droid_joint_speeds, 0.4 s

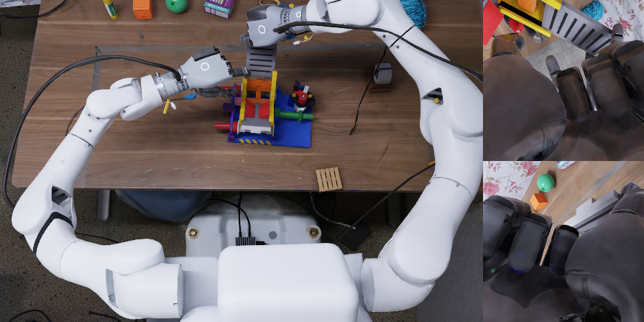R joints 27 -37 -73 -79 -73 57 -4, 640 -23 268, 65 -7 -76, -11 -99 -1, 76, tips -67 -126 232, -67 -217 231, -25 -142 130, -7 -151 124, 12 -154 121. L joints 24 60 42 -99 43 -40 15, 514 47 236, 30 -49 -82, 53 -63 57, 36, tips -55 143 227, -55 188 228, -20 146 129, -1 148 123, 18 153 118. Camera -14 54 1279, 29 -1 -96, -2 -100 0

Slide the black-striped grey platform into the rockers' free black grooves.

[-0.19, -0.14, 0.00, -0.30, 0.04, -0.16, 0.15, 0.65, 0.000, 0.000, 0.000, 0.000, 0.000, 0.000, 0.000, 0.000, 0.000, 0.000, 0.000, 0.000, 0.000, 0.000, 0.000, 0.00, 0.00, 0.00, 0.00, 0.00, 0.00, 0.00, 0.60, 0.000, 0.000, 0.000, 0.000, 0.000, 0.000, 0.000, 0.000, 0.000, 0.000, 0.000, 0.000, 0.000, 0.000, 0.000]
